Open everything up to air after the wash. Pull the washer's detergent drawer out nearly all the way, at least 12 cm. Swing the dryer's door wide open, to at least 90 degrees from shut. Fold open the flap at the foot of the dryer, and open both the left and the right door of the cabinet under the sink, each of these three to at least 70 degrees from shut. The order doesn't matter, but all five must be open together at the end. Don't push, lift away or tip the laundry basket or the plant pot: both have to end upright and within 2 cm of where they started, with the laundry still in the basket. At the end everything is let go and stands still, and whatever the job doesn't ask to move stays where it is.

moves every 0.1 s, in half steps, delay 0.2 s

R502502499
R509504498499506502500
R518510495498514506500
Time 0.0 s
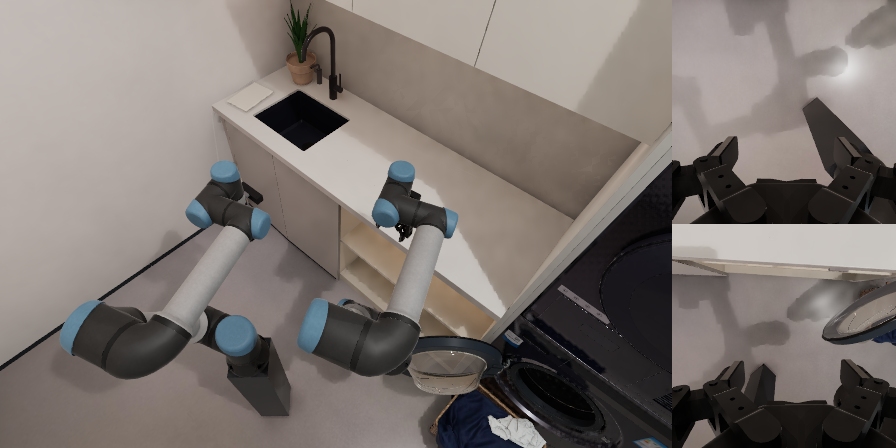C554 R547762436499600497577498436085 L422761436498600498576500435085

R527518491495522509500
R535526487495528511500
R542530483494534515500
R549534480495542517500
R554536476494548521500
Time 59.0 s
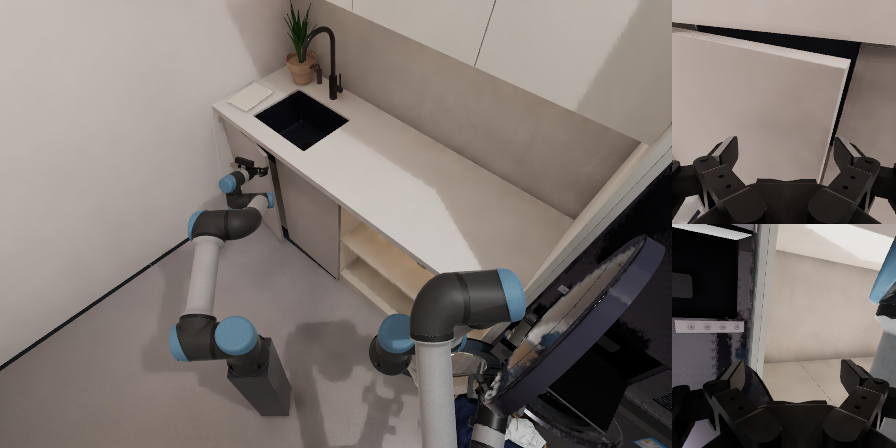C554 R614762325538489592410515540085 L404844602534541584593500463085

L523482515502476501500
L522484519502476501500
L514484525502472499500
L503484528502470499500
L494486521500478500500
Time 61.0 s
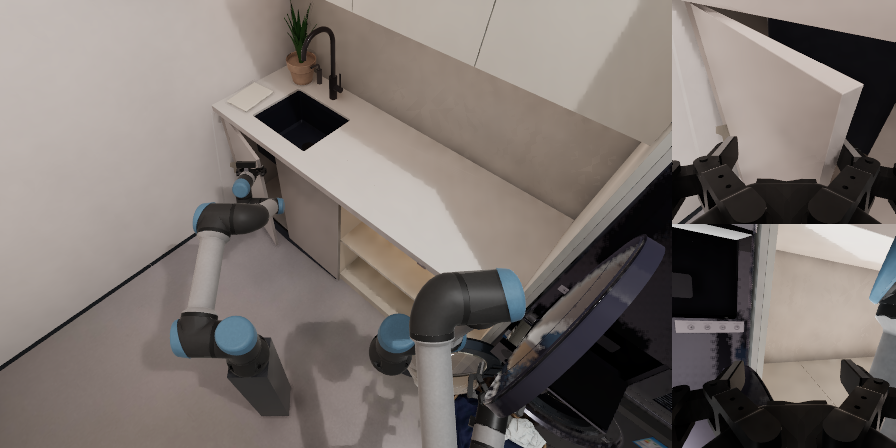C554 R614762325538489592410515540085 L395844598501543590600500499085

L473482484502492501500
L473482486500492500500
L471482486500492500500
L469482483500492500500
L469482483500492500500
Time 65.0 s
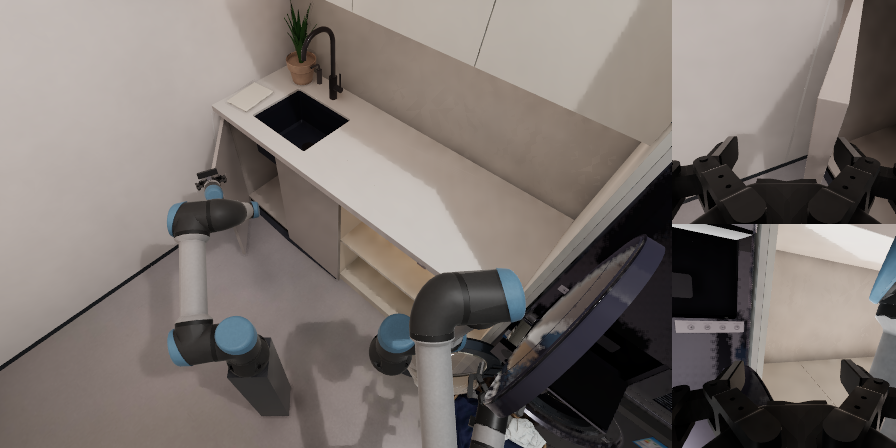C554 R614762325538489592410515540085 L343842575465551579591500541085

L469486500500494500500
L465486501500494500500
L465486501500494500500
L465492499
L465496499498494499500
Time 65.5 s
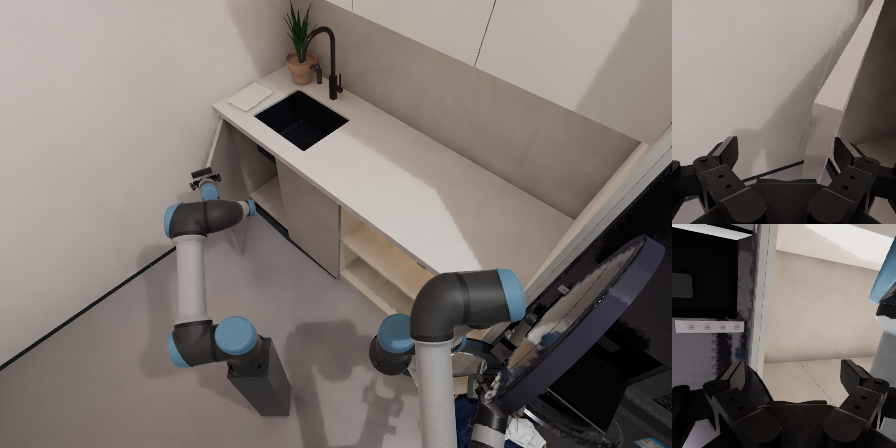C554 R614762325538489592410515540085 L336840575461551577589500545085

L469496498
L469498500498494499500
L469498500
L466500501498494499500
L466500501
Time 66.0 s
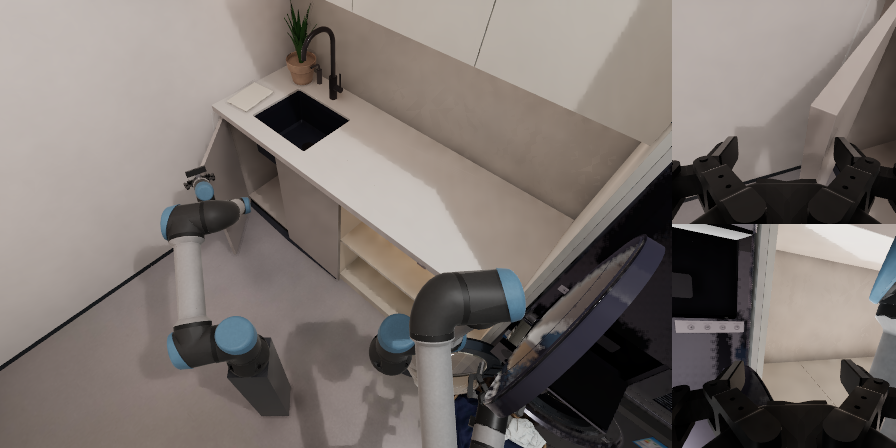C554 R614762325538489592410515540085 L329839575459552575588500548085

L466500501498494499500
L465500501499494498500
L471500500499494498500
L470502502
L470500504498496499500
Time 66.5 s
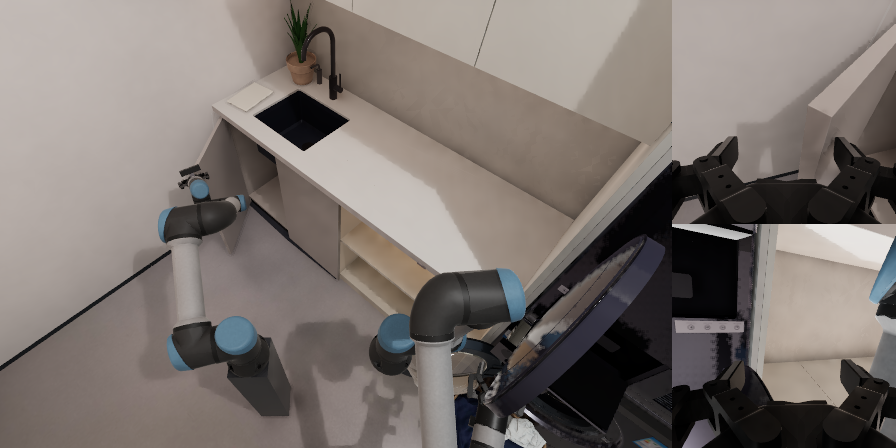C554 R614762325538489592410515540085 L321839575456553573586500552085

L465500505498494499500
L466500503498494499500
L466502503498494499500
L466502503
L472502503498496499500
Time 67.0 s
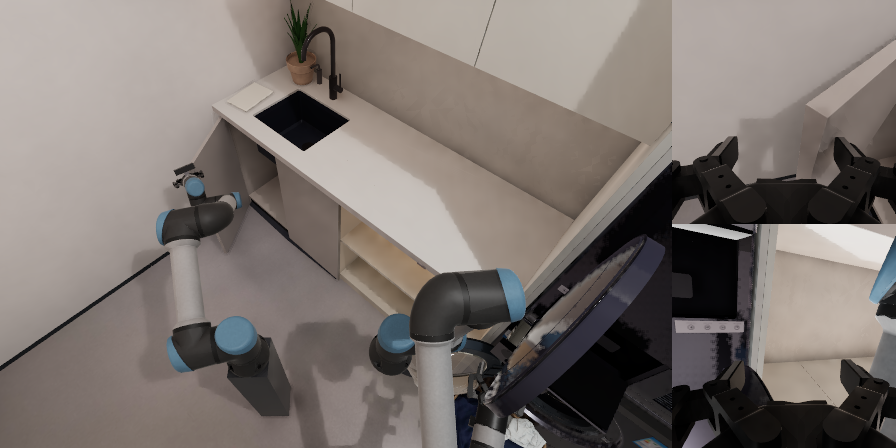C554 R614762325538489592410515540085 L314839576454553571584500555085

L472500505498496499500
L471500507498494499500
L467500507498494499500
L467502507498494499500
L467502507498494499500
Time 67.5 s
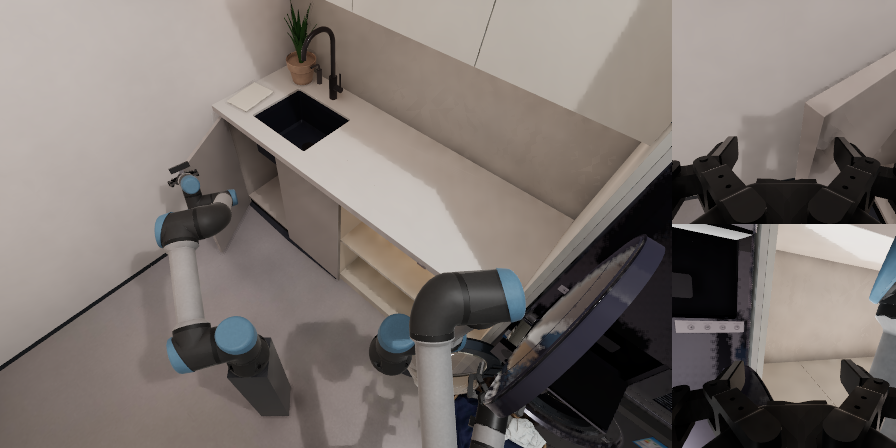C554 R614762325538489592410515540085 L308839577451554568581500558085

L467500507498494499500
L474500505
L473500507499496498500
L471502508499496498500
L468502510499494498500
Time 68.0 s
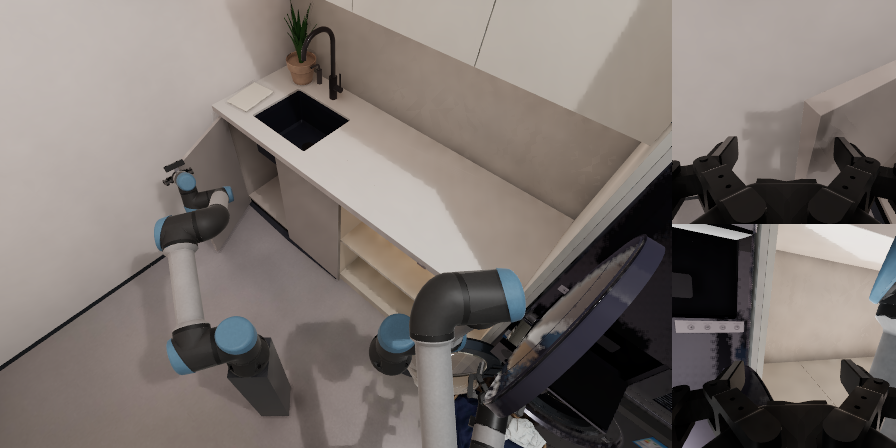C554 R614762325538489592410515540085 L301838579449555566579500561085

L468502510498494499500
L468500510498494499500
L468500512496494499500
L473502507
L478502506
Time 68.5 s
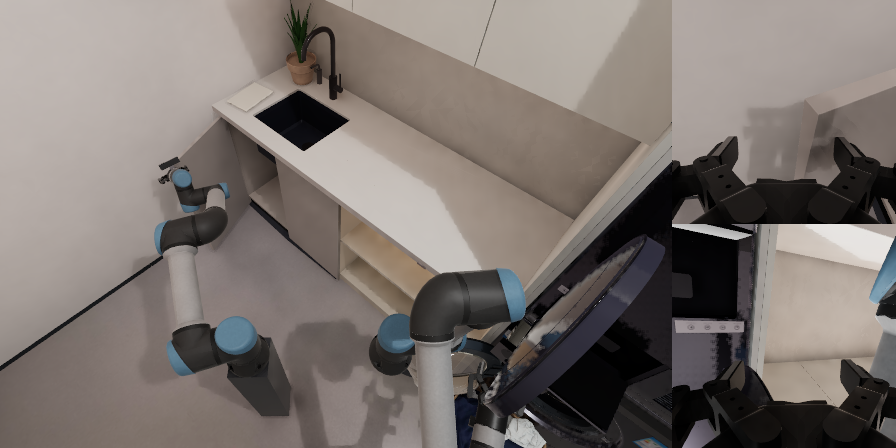C554 R614762325538489592410515540085 L294838581447556563577500564085

L479502507500498500500
L483502508
L488502505498496499500
L500496494
L510490488
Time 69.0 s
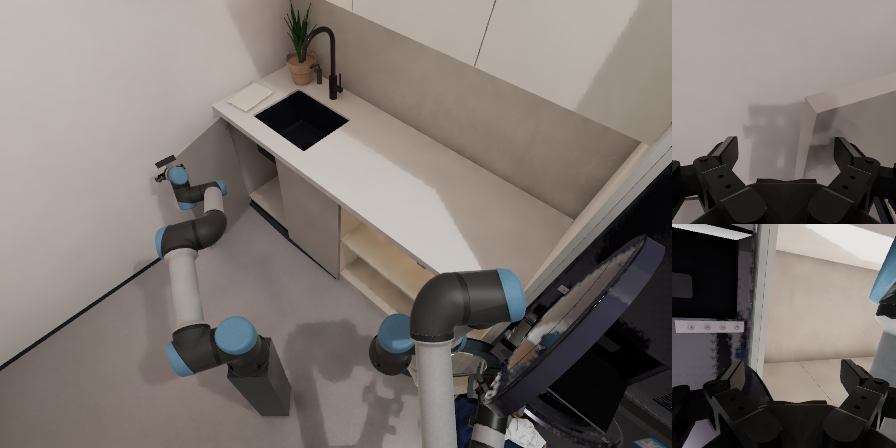C554 R614762325538489592410515540085 L290838583446557562575500566085

L524456480
L531422479
L531380478
L530364481
L522398489
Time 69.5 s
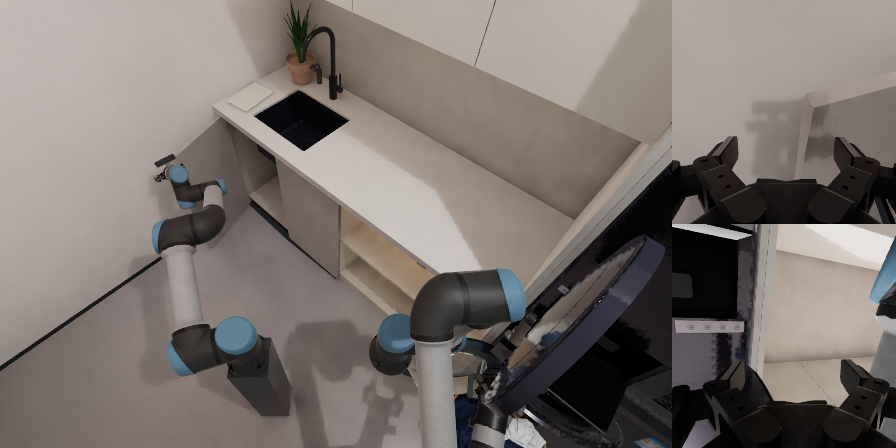C554 R614762325538489592410515540085 L293830578445558560574501567085

L513446497
L505484504
L505488504
L505488504
L503490503
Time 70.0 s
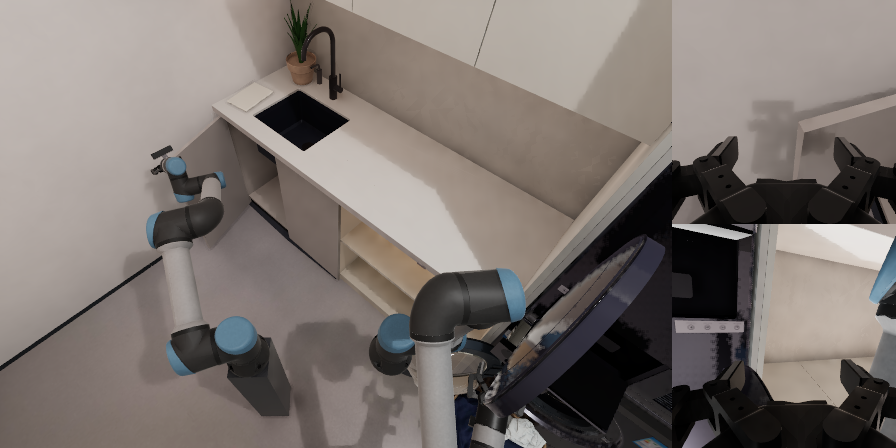C554 R614762325538489592410515540085 L295818577445558561575500567085

L504494501
L502496501
L502496501
L499494502
L500494500
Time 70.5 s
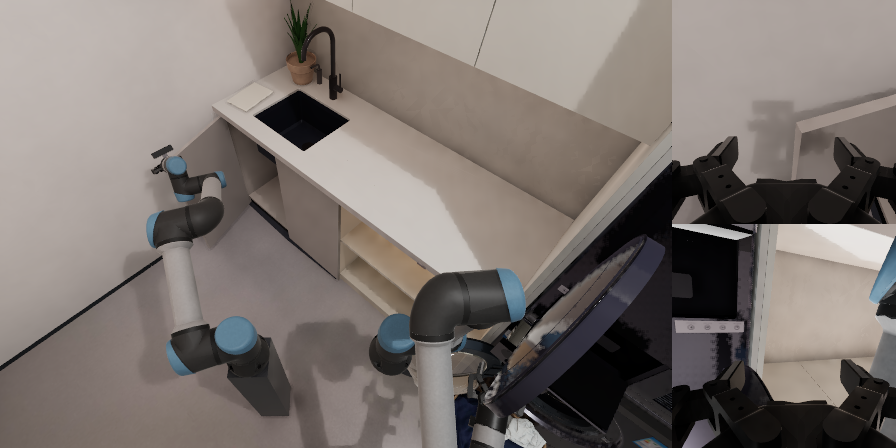C554 R614762325538489592410515540085 L296818577445558561575500567085

L500494500
L502496501
L499496502
L499496502
hold
hold
